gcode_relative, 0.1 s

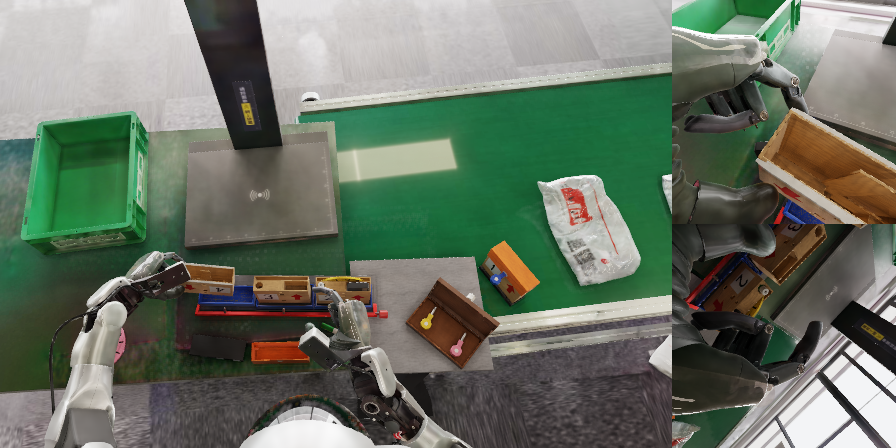R 350 11 296, 38 80 -46, 88 -15 46, 62, tips 23 104 124, 22 177 123, 2 108 56, -15 114 66, -36 110 60. L 487 346 166, 0 -56 -83, -100 5 -3, 39, tips 21 -109 126, 23 -159 127, 2 -109 60, -15 -115 69, -37 -114 64. Camera 73 -34 1300, 43 -1 -90, -3 -100 -1

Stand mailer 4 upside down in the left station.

T1 G91 G1 X0.0 Y0.0 Z0.0 A0.0 B0.0 C0.0 S66.3
T2 G91 G1 X-1.3 Y-3.5 Z-3.3 A-0.9 B0.3 C-0.1 S0.0
